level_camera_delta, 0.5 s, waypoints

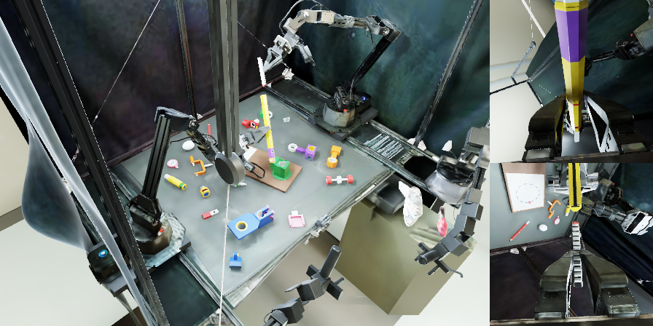R 72 657 1130, -56 67 -49, -17 -67 -72, 7. L 80 808 981, 91 -38 18, 14 67 73, 21. Camera 1017, 0 71 71, 100 0 0

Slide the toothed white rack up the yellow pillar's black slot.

R502508486500501501493 L500500500500500500479
